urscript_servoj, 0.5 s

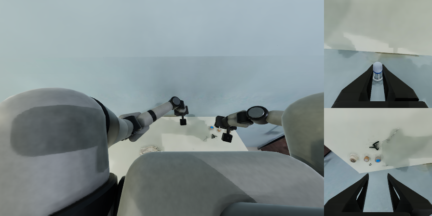R joints -28 90 -54 -125 -73 -19 -38, 403 -323 134, 36 -10 -93, 27 96 0, 47. L joints -29 5 -50 -79 -92 -30 -69, 550 -77 89, 41 1 -91, -7 100 -2, 21. Torso joints 680. Base. Camera 63 58 655, 70 1 -71, 0 -100 -1
servoj([-0.4868, 1.5705, -0.9374, -2.1762, -1.2713, -0.3287, -0.6633]) # right
rq_move(121) # right
servoj([-0.5094, 0.0809, -0.8802, -1.3834, -1.6031, -0.5322, -1.2008]) # left
rq_move(195) # left
set_torso([0.680])
set_base([0.000, 0.000, 0.0000])

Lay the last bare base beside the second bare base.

rq_move(118) # right
servoj([-0.5278, 0.1464, -0.8785, -1.4592, -1.5536, -0.5465, -1.2355]) # left
rq_move(207) # left
set_base([0.000, 0.000, 0.0005])
